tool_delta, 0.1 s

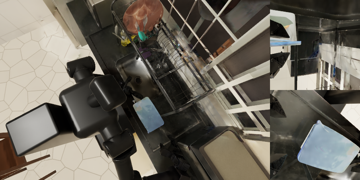R 228 1149 -118, -23 84 49, 52 -33 79, 80. L 58 1219 229, 87 -7 -48, -3 -100 8, 33. Camera 1310, 0 97 24, 100 0 0

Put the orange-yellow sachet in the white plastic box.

R500500500500500500501 L497519472501500499506
